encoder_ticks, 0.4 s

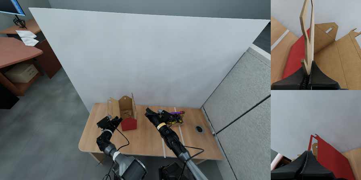R joints 29 54 -40 -6 2 54, 287 9 322, 86 49 -16, 23 -65 -73, 0. L joints 50 61 -26 -81 54 63, 277 228 194, 91 -13 -39, 19 -70 69, 3. Camera -120 79 924, 69 3 -72, 8 -100 3
2376,2659,1593,1979,2071,2659,0,2622,2745,1754,1121,2668,2767,3

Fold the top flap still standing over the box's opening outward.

2576,2828,1410,1545,2358,3021,0,2623,2741,1754,1135,2669,2775,0
